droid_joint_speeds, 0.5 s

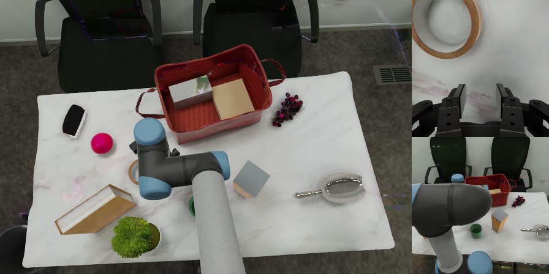R joints -179 -85 123 -116 -90 -35, 393 140 95, -20 0 -98, 57 -81 -11, 34. Camera 205 34 1104, 28 -4 -96, -12 -99 1

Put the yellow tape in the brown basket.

[0.11, 0.02, 0.02, -0.23, -0.05, 0.79, 0.60]
